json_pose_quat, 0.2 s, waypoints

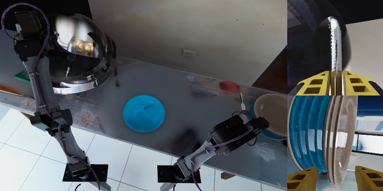R 227 -666 118, 45 -85 -26, 14 -23 96, 46. L 484 365 478, 91 22 -36, 39 -12 91, 13. Camera -166 -40 941, 56 -1 -83, 1 -100 2
{"right": {"position": [0.227, -0.666, 0.118], "rotation": [0.591, 0.770, 0.196, 0.140], "gripper": 0.046}, "left": {"position": [0.484, 0.365, 0.478], "rotation": [0.302, 0.574, 0.592, 0.479], "gripper": 0.013}}

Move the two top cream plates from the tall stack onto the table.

{"right": {"position": [0.233, -0.677, 0.112], "rotation": [0.588, 0.772, 0.194, 0.143]}, "left": {"position": [0.543, 0.353, 0.498], "rotation": [0.393, 0.504, 0.575, 0.511], "gripper": 0.000}}
